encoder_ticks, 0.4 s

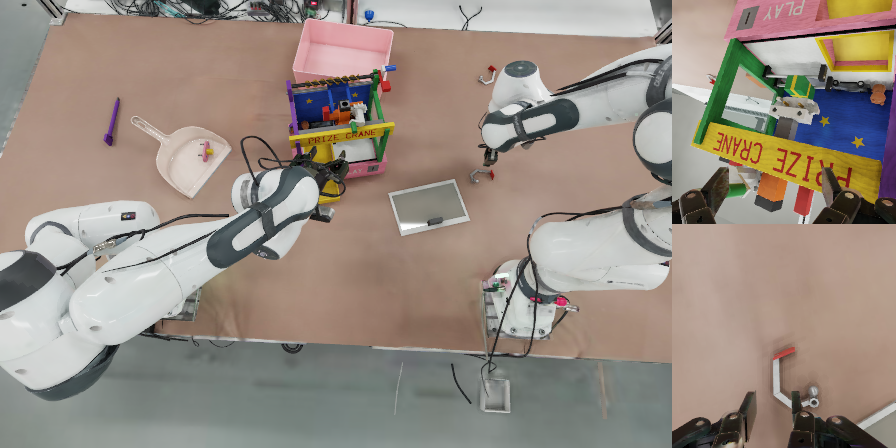R joints -12 3 25 -149 -16 143 128, 383 -447 78, -12 -16 -98, -98 17 9, 30. L joints 10 -48 -83 -147 86 166 17, 274 49 264, 88 -33 -34, 24 93 -27, 75. Camera -207 10 1090, 32 1 -95, 5 -100 1
1915,2085,2335,347,1871,3678,3503,30,2166,1507,1103,381,3028,3940,2239,75

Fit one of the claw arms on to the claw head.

1917,2105,2326,347,1857,3700,3513,30,2166,1507,1103,381,3028,3940,2239,76
